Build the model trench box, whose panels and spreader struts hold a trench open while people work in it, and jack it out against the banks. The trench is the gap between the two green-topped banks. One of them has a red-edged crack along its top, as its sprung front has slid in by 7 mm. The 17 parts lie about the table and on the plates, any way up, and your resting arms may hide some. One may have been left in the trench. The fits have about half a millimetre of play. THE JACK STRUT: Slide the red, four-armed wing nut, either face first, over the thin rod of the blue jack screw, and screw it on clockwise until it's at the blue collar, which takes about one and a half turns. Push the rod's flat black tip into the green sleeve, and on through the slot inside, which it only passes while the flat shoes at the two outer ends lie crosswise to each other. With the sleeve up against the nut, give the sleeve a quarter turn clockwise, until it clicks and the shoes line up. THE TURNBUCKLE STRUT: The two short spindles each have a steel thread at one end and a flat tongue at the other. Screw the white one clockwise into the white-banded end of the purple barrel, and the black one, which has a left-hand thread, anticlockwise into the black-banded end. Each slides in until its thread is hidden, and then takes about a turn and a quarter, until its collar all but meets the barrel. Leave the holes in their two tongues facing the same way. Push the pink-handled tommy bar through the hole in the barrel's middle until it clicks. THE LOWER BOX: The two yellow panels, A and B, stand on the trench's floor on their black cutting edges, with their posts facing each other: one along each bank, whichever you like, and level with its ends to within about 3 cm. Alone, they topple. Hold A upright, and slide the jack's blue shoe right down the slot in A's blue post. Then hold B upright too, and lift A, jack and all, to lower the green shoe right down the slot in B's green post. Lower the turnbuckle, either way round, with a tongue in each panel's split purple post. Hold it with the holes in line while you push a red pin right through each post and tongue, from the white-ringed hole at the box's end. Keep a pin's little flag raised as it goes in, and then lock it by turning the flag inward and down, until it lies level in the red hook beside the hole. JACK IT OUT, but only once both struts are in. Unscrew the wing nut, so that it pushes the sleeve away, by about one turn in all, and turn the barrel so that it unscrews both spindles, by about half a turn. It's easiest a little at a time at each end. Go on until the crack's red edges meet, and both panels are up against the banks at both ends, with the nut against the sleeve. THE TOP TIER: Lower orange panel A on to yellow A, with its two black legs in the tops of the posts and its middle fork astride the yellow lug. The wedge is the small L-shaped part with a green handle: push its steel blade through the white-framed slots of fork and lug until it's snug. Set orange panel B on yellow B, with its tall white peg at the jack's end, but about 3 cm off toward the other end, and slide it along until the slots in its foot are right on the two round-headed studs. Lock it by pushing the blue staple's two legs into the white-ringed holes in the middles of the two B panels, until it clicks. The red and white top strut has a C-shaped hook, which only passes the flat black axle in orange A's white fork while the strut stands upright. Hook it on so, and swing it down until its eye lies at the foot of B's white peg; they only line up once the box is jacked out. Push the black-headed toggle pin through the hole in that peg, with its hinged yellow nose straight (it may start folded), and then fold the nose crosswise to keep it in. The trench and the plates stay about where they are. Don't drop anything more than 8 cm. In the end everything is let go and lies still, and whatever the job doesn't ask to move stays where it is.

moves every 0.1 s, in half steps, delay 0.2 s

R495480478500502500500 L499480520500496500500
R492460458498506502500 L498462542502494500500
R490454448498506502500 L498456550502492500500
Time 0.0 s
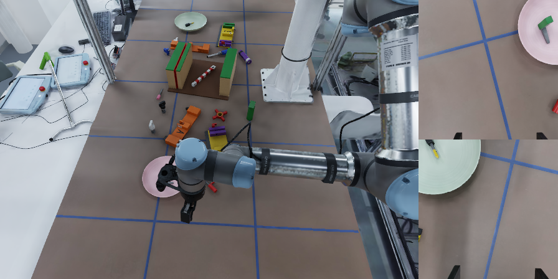C555 R514712726504600507486494599088 L487710331497600495529505596087

R487454445498506502500 L496456554502492500500
R490460448 L496462550502494500500
R490466452500504500500 L496468548
R490470454500504500500 L498470546500496500500
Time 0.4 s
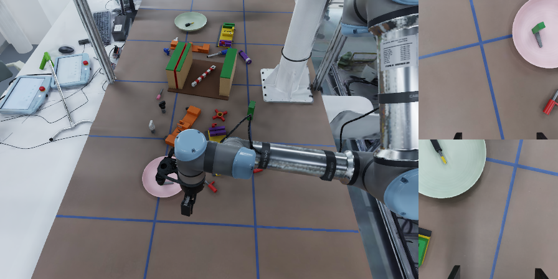C555 R513707721504600506488494599088 L487705336497600496526505596087

R490472454 L498472546
R490472456498504502500 L498474544500496500500
R492476460 L498476538
R492476458 L498478540500496500500
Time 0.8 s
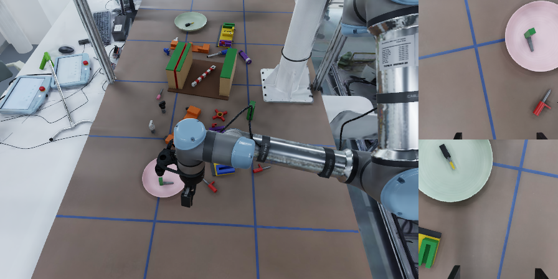C555 R511704716504600506490494599088 L487702341497600496524504597087

R492478458498504500500 L498478540
R492478456 L496480542500496500500
R490478454 L496480544500496500500
R490478452500504500500 L496480544500496500500
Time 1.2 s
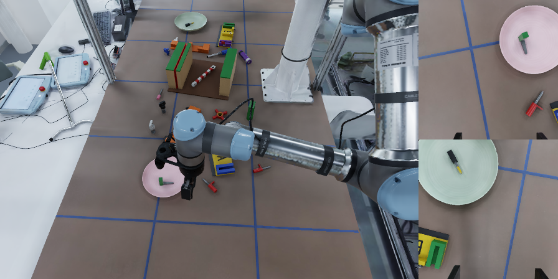C555 R511701711503600505492495600088 L487699346498600496523504597087

R490478452 L498480546502496500500
R490478452 L498480546502496500500
R492482458500504502500 L498480542
R492482458 L498482542500496500500
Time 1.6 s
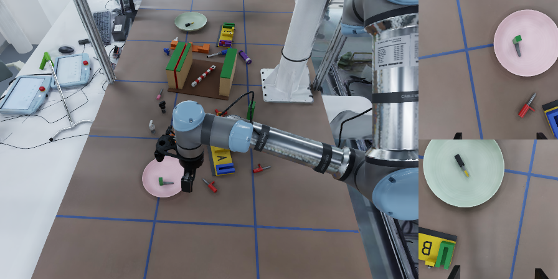C555 R509698706503600505493495600088 L487697351498600496521504598087

R492482456 L498482542
R492482454 L498482544500496500500
R490482452498502500500 L498482544
R490482452 L498482546500496500500
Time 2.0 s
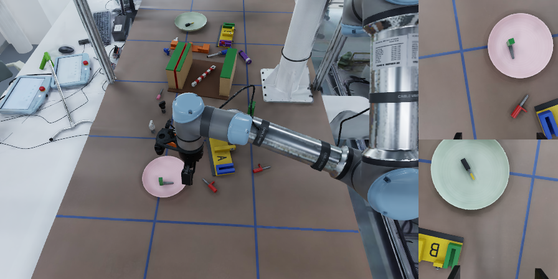C555 R508696701503600505495495600088 L486695356498600497519504598087

R490482452498504500500 L498482546
R490482452 L496484548500496500500
R492484456 L498484542
R492484456 L498486542
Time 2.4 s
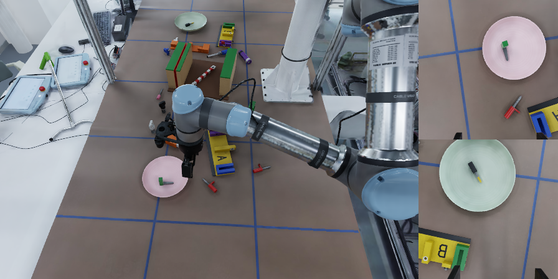C555 R507694696503600505495495600088 L486693360498600497518504598087

R492486454500502502500 L498486544502496500500
R492484452 L498486544
R490484452500504502500 L496484546
R490484452 L498484548500496500500
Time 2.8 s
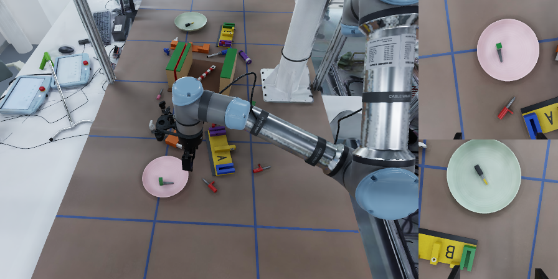C555 R506692690503600504497496600088 L486691366498600497516503599087

R490484452 L498484548
R490484450 L498484548
R492486456 L498486544500496500500
R492486454498502500500 L498486544
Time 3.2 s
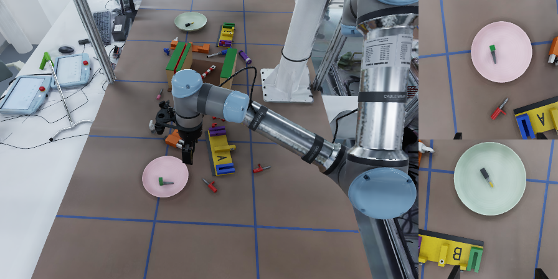C555 R505691685502600504498496600088 L486690372499600497515503599087

R492486454 L498486544
R492486452 L498486544
R492486452498504500500 L498486546500496500500
R492486450 L498486546
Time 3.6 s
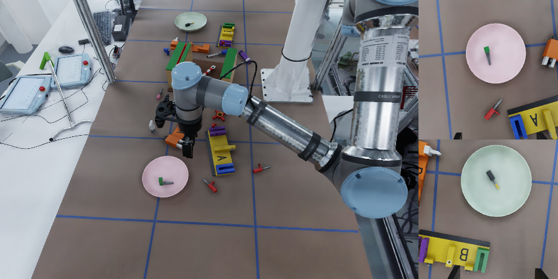C555 R504689680502600504499496600088 L486688376499600497514503599087

R490486450 L498486548
R490486450 L498486548502496500500
R492488454500502500500 L498488544
R492488454 L498488544
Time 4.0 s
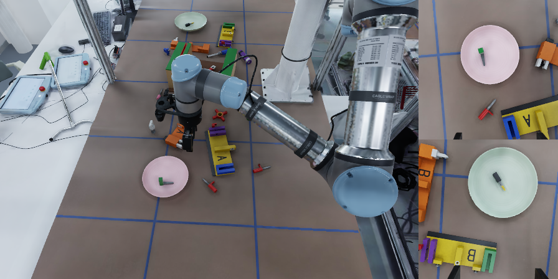C555 R503687674502600503500497600088 L485687382499600497512503599087

R492488454500504502500 L498488544
R492488454 L498488546500498500500
R492488452 L498488548500496500500
R490486452 L498488548
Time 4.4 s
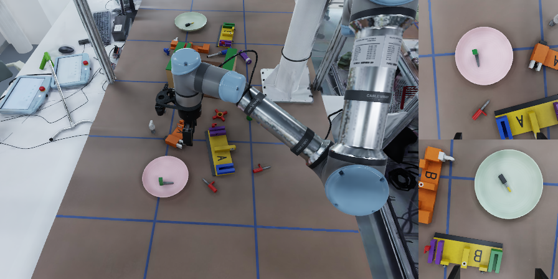C555 R502686669502600503502497600088 L485685387499600498511502599087

R490486450498502500500 L498488548
R490486450 L498486548500496500500
R492488454498502500500 L498488544
R492488454 L498488544
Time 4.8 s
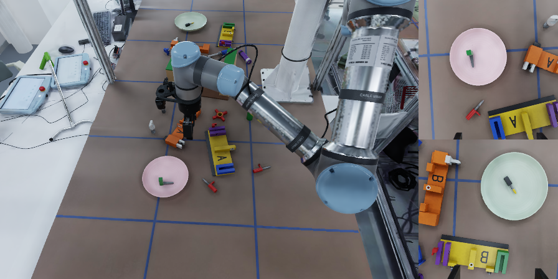C555 R501685663502600503503497600088 L485684393499600498509502600087

R492488454500504500500 L498488544500496500500
R492488452 L498488544
R492488452 L498488546
R492488450500504502500 L498488546502496500500
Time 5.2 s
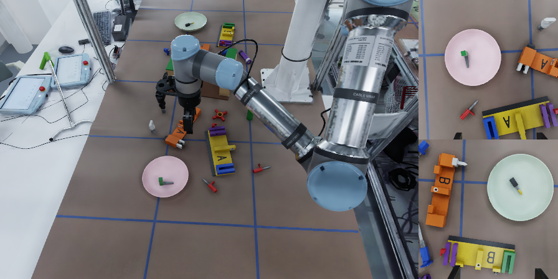C555 R500683658502600503504497600088 L485683398499600498508502600087

R492488450 L498488548
R492488450 L498488548
R492488454 L498488544
R492488454498502500500 L500488544500496500500
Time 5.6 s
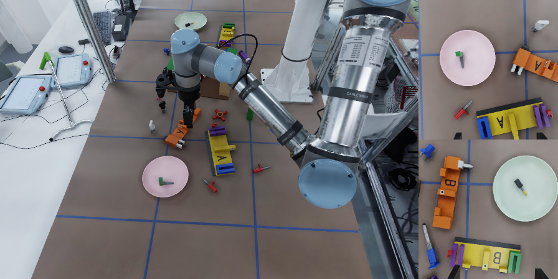C555 R499682652502600503505497600088 L484682403499600498507502600087

R492488454 L500488544
R492488452498504500500 L500488546
R492488452 L498488548500496500500
R492490452 L498488548
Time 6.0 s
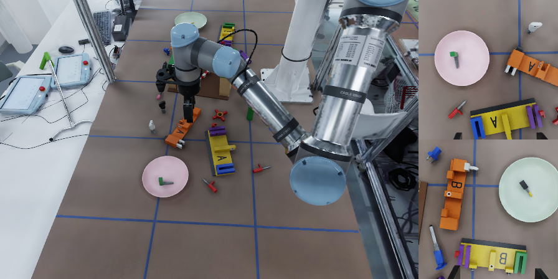C555 R498681648501600503506497600088 L484680408500600499505501600087

R492490452500504500500 L498488548502496500500
R490490452 L498488548
R492490456 L498490544500496500500
R490490454498504500500 L500490544
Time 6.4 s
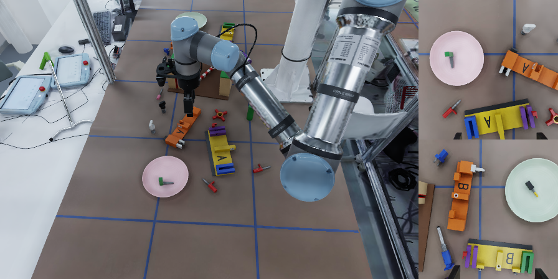C555 R497679641501600502508498600088 L484679414500600499504501600087

R492490454 L500490544500496500500
R490490454 L498488546
R492490452498504500500 L498488546502496500500
R492490454 L498488546502494500500
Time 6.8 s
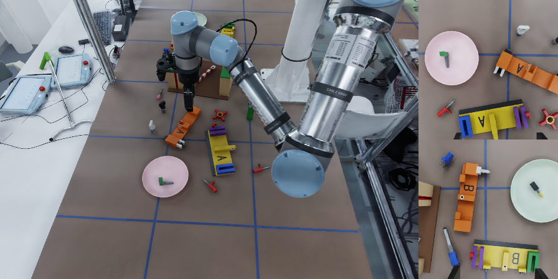C555 R496678636501600502509498600088 L484678419500600499502501600087

R492490456500504500500 L498490542
R492492458 L500490540
R492492462500504502500 L500492536
R492492466 L499492532500496500500
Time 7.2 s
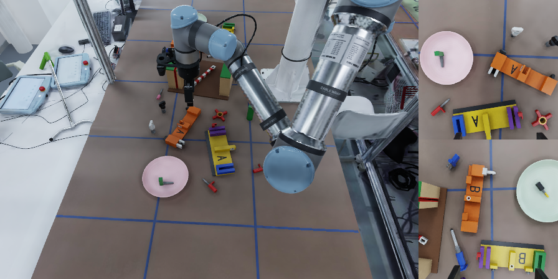C555 R495677631501600501510499599088 L483677424500600499500501600087

R495494474 L499494526
R495494476 L499494522
R497496478500502500500 L499496522
R497496478 L499496520500496500500
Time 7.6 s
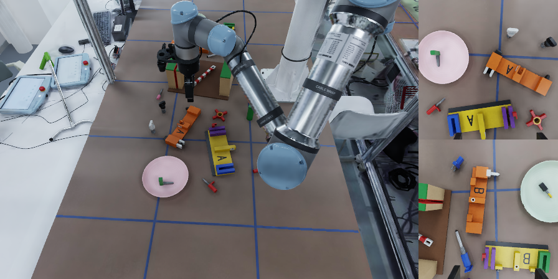C555 R494676627500600501512499599088 L483676429500600500499500600087

R497496480500504500500 L499496520
R497496480 L499496518
R497496482 L499496516
R497496484 L499496516
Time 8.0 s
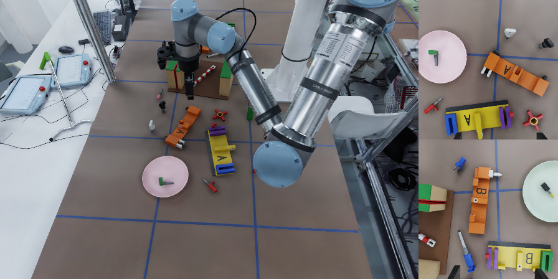C555 R493675624500600501513499599088 L483675431500600500497500600087

R497496484 L499496514
R497496486 L499496512
R497496488498502500500 L499496512500498500500
R497498488 L500498510
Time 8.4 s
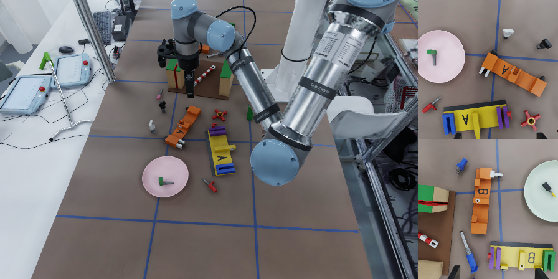C555 R493675623500600501514499599088 L483675433500600500497500600087

R498498490 L500498510
R498498490 L500498508
R498498490 L500498508
R498498490 L498498508
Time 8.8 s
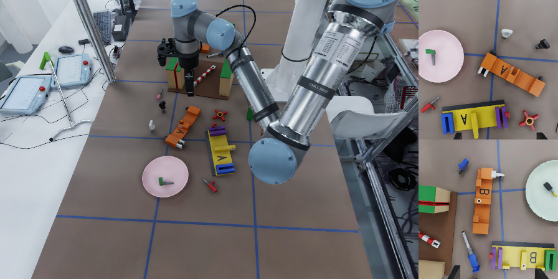C555 R493674621500600500514500599088 L483674434500600500496500600087

R498498490 L498498508500498500500
R500498490 L498498508
R500498490 L498498508
R500498490 L500498508
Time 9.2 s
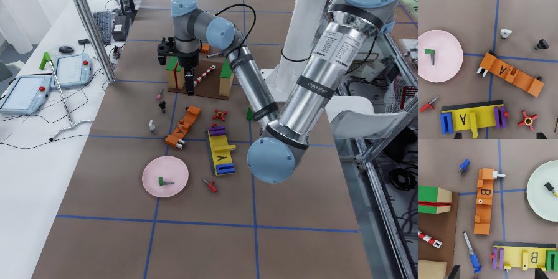C555 R492674620500600500515500599088 L483674435500600500496500600087

R500498490500502500500 L500498508
R498498492 L500498508
R500500494 L500498506
R500500496 L500498504
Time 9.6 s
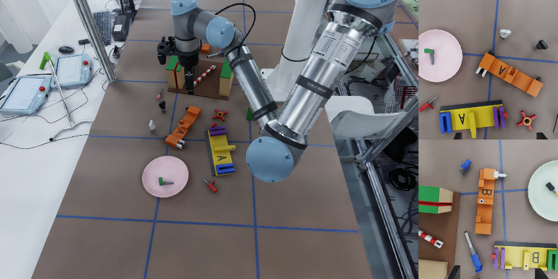C555 R492674619500600500515500599088 L483674436500600500495500600087

hold
hold
hold
R512502499500498496500 L512502497500502496500
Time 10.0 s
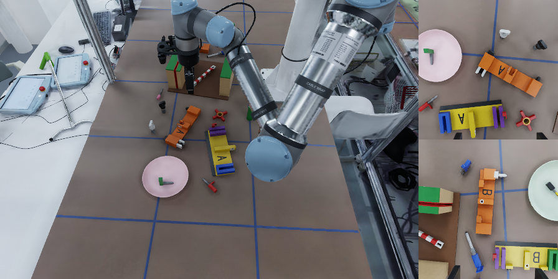C555 R492674619500600500515500599088 L483674436500600500495500600087

R524502501500494494500 L524502495500504494500
R534504504500492490500 L536504492500506492500
R544502504500490490500 L544504492500508490500
R542504506500492490500 L542504490500508490500
R544504506500492490500 L544504490500508490500
R546504508498492490500 L546504490502508490500
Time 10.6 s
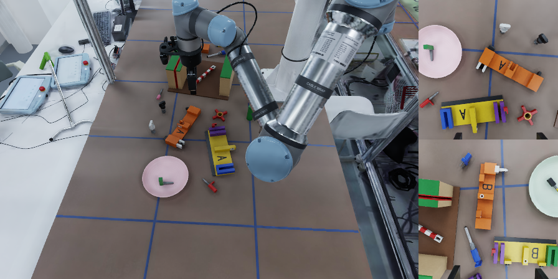C555 R495674619503600500513500599088 L486674436502600500497501600087

R548504508498492492500 L547506488502508490500
R550504508498492492500 L549506488502508492500
R550504508498492492500 L549506488502508492500
R550504508500492492500 L549504488500506492500
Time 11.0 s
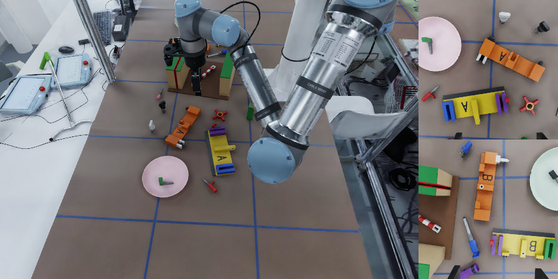C555 R501674620507600500510500600088 L492674435507600499501501600087

R550506508500492492500 L549504488500506492500
R544504506500494492500 L544504490500506492500
R544506506500494492500 L544504490500506492500
R546506506498494492500 L546506490502506492500
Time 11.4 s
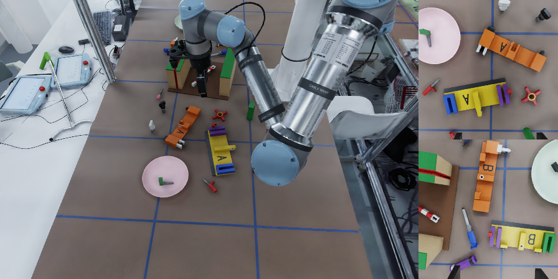C555 R507675620510599500506500600088 L497675433510599499503500600087

R548506508498494492500 L547506488502506492500
R548506508498494492500 L547506488502506492500
R548506508498494492500 L545506488502506492500
R544504506498494494500 L544506490502506494500
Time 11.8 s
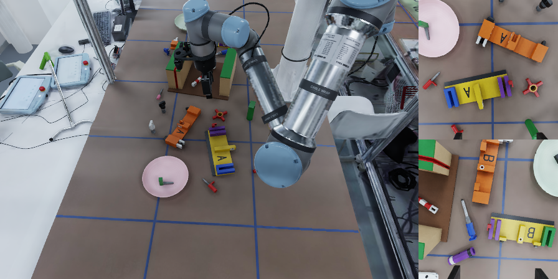C555 R512676621514599499504500600088 L503676432513599499506500600087

R542504506500494494500 L540506490502506494500
R538504506500494494500 L538504492500506494500
R534504504500494494500 L534504492500506494500
R528504505500496496500 L528502493500504496500
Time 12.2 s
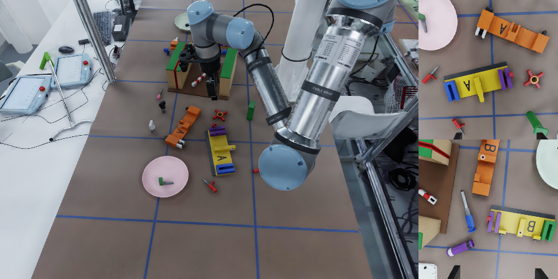C555 R517676622516599499502501600088 L508676431516599499508499600087

R524504505498496496500 L526504495500504496500
R522504505 L524504495502504496500
R522504503498496496500 L522504495502504496500
R520504503498496496500 L520504495502504494500
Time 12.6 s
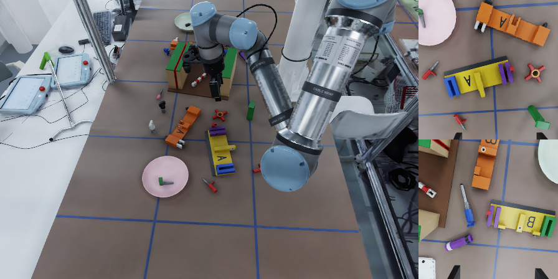C555 R520677622518598499500501600088 L511677430518598499510500599087

R518504503498496496500 L518504495502504496500
R518504503500496496500 L518504495
R516502503 L516504495500502496500
R516502503500496496500 L516504495
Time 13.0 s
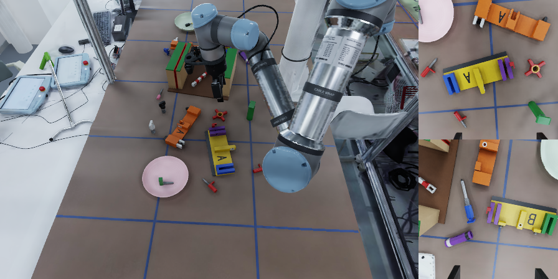C555 R523677622520598499498501600088 L513677430520598499512499599087

R514502503 L514504497500502496500
R512502503 L512502497
R512502501 L512502497
R510502502498498498500 L510502498502502498500
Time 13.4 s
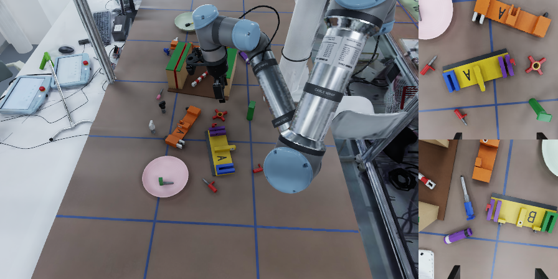C555 R525678623521598499497501600088 L515678429521598499512499599087

R510502502 L510502498
R510502502498498496500 L510502498502504498500
R510502502 L510502498
R510502502 L510502498
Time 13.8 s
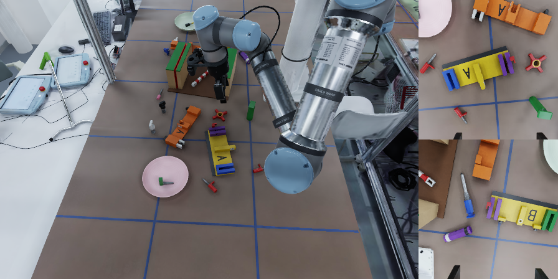C555 R526678623522598499497502600088 L516678429522598499513498599087

R510502504 L510502498500502496500
R510502502500498498500 L510502498
R510502502 L510502498
R508502502 L508502500
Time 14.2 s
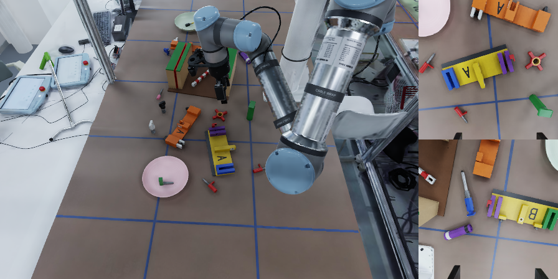C555 R527678623523597499496502600088 L517678429523597499514498599087

R506500502 L506500500
R504500502 L504500500
R504500502
hold
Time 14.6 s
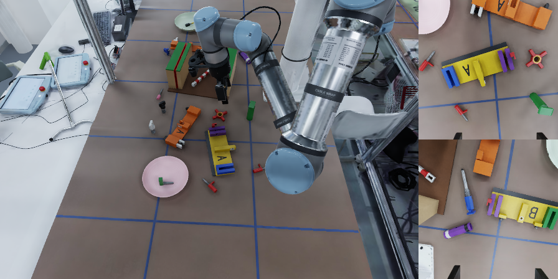C555 R528678623524597499496502600088 L518679428524597498514498599087

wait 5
R495502488504498502500
R493506478506496504500
R490510466510494506500
R490512460512494505500
R490512458512494505500
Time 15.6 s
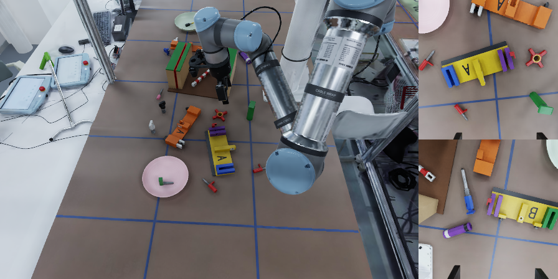C555 R528679622523597500494501600088 L518678428524597499514498599087

R490512456512494505500
R490512454510496506500
R490512452510496506500
R488512453510496506500
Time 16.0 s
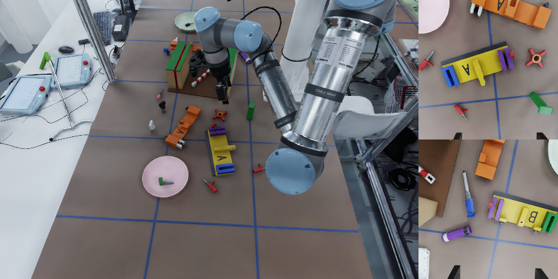C555 R527680617521598506492496600088 L518678428524597499514498599087

R488512453510496506500
R490512456510496506500
R490512456508496506500
R490512456508496506500
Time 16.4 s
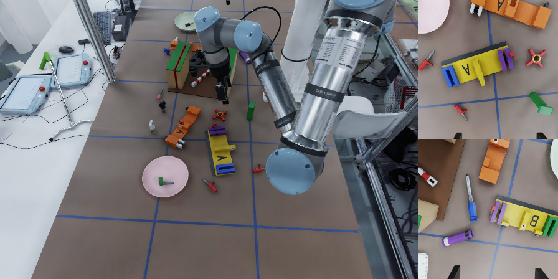C555 R526681612518598510490492599088 L518678428524597499514498599087

R490512454508496506500
R490512452508498504500
R490512452508498504500
R490512452508498504500
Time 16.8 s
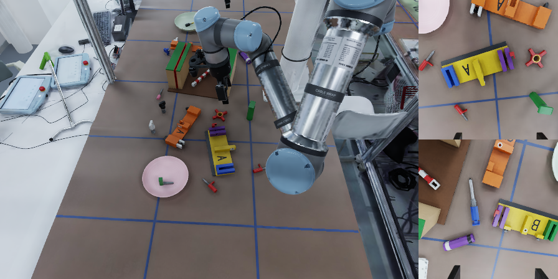C555 R525683607516598513488489599088 L518678428524597499515498599087

R490512456508498504500
R490512456508496504500
R490512456508496504500
R490512454508496504500
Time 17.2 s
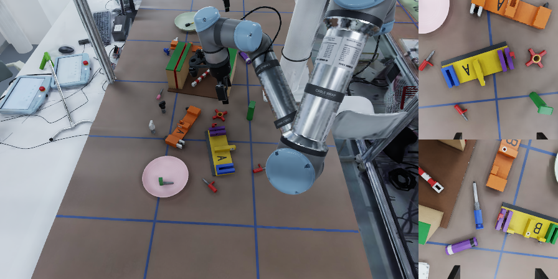C555 R523684601514598517487485598088 L518678428524597499515498599087

R490514454508496504500
R490514452508498506500
R490514452508498506500
R490512456508498504500
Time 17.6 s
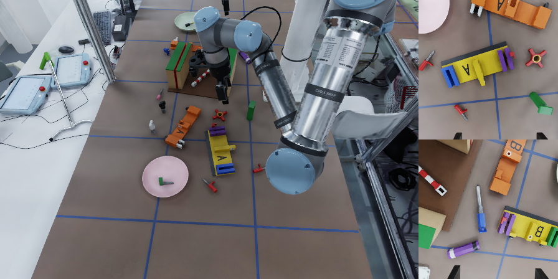C555 R522686596512597520486481597088 L518678428524597499514498599087

R490512456508498504500
R490514456508496504500
R490514454508496504500
R490516454508496504500
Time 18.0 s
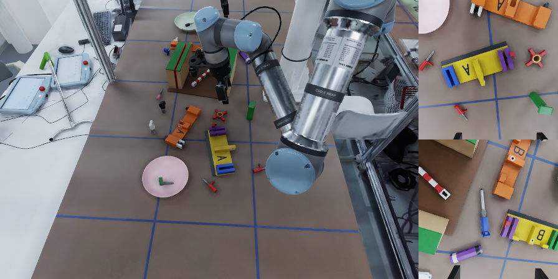C555 R521687591510597523485478596088 L518678428524597499514498599087

R490516454508496504500
R490516454508496504500
R490516456508498504500
R490516456508498504500
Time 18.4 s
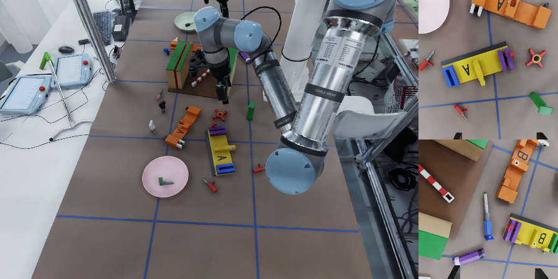C555 R520689585508596527483475595088 L518678428524597499514498599087

R490518456510498506500
R490518458510496506500
R492518460510496506500
R492518462508496504500
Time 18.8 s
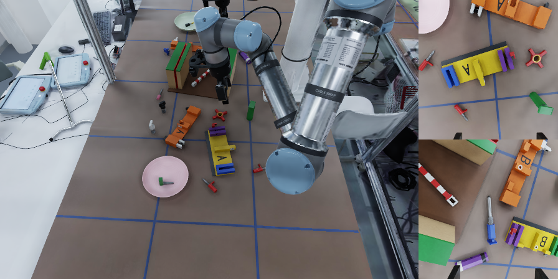C555 R519691581506595530483472594088 L518678428524597499514498599087

R492518464508498504500
R493516468506498504500
R493514470506498504500
R495512472506498504500
